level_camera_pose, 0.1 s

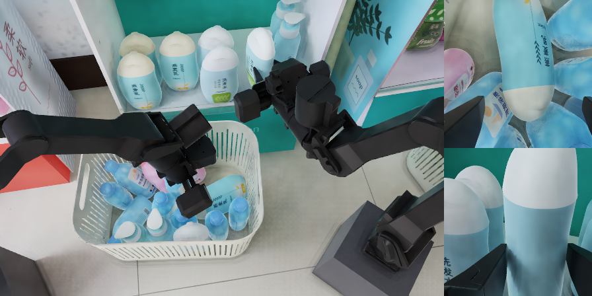R 86 569 470, -38 17 91, 92 -5 40, 34. L -58 743 293, 33 95 -1, 40 -15 -90, 65. Camera 887, 0 89 46, 100 0 0
R521642368462517591592495540034 L485686323533595499540485410065

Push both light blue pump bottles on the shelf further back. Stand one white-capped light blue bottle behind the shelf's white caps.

R519645373466516593594496535023 L485686323533595499540485410067
